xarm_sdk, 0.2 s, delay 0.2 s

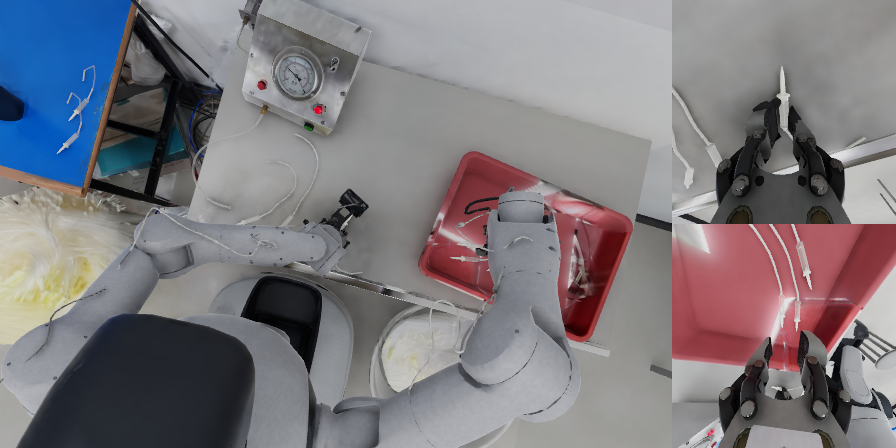R 400 -476 128, -9 -17 -98, -98 -16 12, 36. L 344 -119 11, 26 -13 -96, -46 -89 0, 9. Camera 289 -120 1092, 6 1 -100, 25 -97 0
right.set_servo_cartesian([400.2, -476.4, 127.7, 173.0, -8.7, -79.4])
right.set_gripper_position(255)
left.set_servo_cartesian([343.9, -119.0, 11.3, -179.9, -17.0, -27.3])
left.set_gripper_position(60)

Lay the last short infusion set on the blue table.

right.set_servo_cartesian([400.3, -476.4, 127.8, 172.9, -8.7, -79.4])
right.set_gripper_position(257)
left.set_servo_cartesian([347.6, -109.1, 78.0, -179.9, -17.0, -27.3])
left.set_gripper_position(0)
